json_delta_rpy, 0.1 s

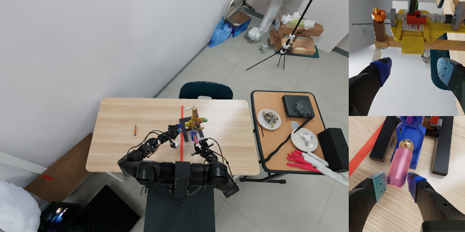R 288 -107 61, 72 41 -56, 49 -87 0, 25. L 326 9 226, 57 -82 0, -3 -2 -100, 57. Camera -160 24 1328, 46 2 -89, 4 -100 0

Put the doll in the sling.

{"right": {"position": {"x": 1.6, "y": 0.8, "z": 0.8}, "grip": 0.00}}
